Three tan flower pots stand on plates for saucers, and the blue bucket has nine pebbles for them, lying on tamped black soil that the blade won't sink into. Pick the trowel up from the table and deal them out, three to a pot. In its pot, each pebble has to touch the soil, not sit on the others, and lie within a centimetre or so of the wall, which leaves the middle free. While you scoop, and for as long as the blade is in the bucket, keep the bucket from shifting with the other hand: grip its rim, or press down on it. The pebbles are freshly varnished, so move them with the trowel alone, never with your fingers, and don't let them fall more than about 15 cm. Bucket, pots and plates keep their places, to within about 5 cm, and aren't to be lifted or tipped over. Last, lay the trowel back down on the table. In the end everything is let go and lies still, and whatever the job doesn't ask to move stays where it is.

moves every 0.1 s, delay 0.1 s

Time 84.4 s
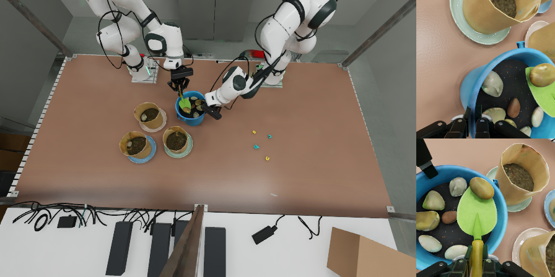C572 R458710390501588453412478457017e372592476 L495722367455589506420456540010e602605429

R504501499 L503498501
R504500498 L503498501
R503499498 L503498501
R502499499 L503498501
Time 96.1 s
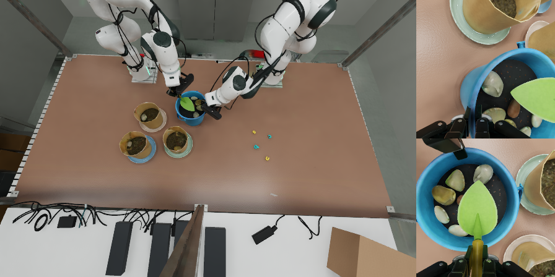C572 R457702384501600497441499419017e377593466 L495722367455589506420456541010e602605429

R498506512499499499490 L503497501
R497505511 L503497501
R497504510 L503497501
R496503508 L503497501
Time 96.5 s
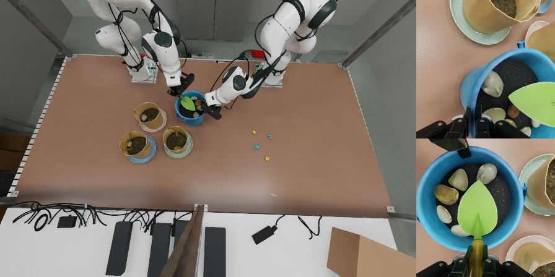C572 R458703386502600497442499419017e377593466 L495722367455589506420456541010e602605429

R495502507 L503497501
R495502507 L503497501
R495502507 L503497501
R495501507 L503497501
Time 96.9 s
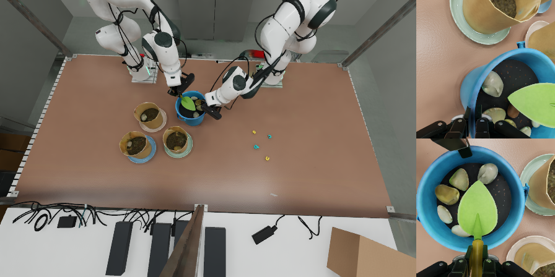C572 R458704386502600497442499419017e377593466 L495722367455589506420456541010e602605429

R495499505 L503497501
R495496503 L503497501
R496495501 L503497501
R497496500 L503497501
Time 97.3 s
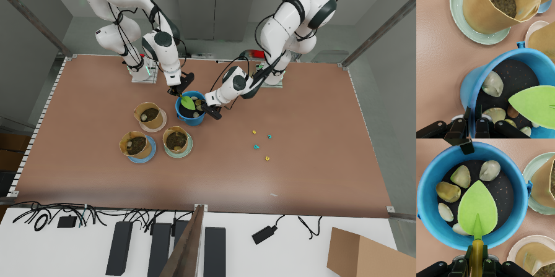C572 R458704387502600497442499419017e377593468 L495722367455589506420456541010e602605429

L503497501
L503497501
R501502500 L503497501
R501502500 L503497501
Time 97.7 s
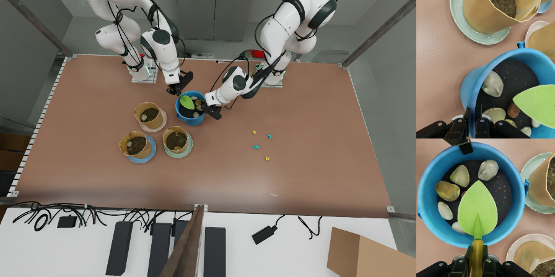C572 R457703388502600496442498419017e376592469 L495722367455589506420456541010e602605429

R501502500 L503497501
R502502499 L503497501
R502501499 L503497501
R502501499 L503497501
R502501499 L503497501
R502501499 L503497501
R502501499 L503497501
R502501499 L503497501
R502501499 L503497501
R502501499 L503497501
R502501499 L503497501
R502501499 L503497501
R502500499 L503497501
R502499499 L503497501
R502499499 L503497501
